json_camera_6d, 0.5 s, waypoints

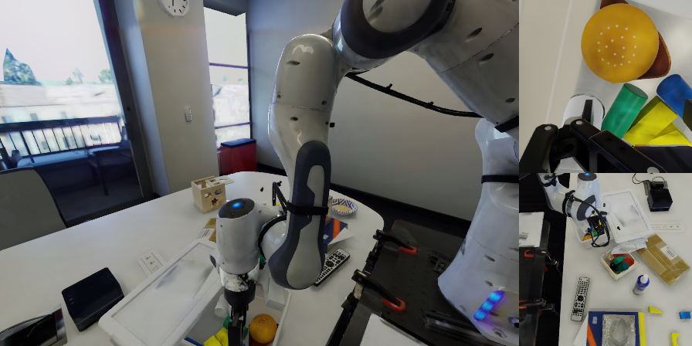R -45 386 526, 1 93 36, -10 36 -93, 84. Camera 591, -2 -93 -36
{"arm": {"position": [-0.045, 0.386, 0.526], "rotation": [0.995, 0.033, -0.099, -0.104, 0.357, -0.928], "gripper": 0.084}}

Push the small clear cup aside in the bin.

{"arm": {"position": [-0.024, 0.392, 0.523], "rotation": [0.988, -0.075, 0.133, 0.151, 0.347, -0.926], "gripper": 0.084}}
